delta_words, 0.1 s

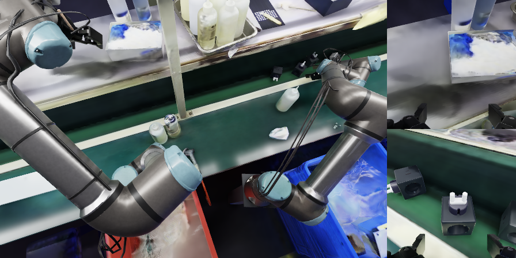R 703 957 789, -52 73 45, 66 1 75, 88. L -352 452 490, 3 89 45, 100 -2 -3, 88. Camera 1018, -2 92 39, 100 2 0

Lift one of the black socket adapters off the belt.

R left 22 down 22 away 25 ccw 1
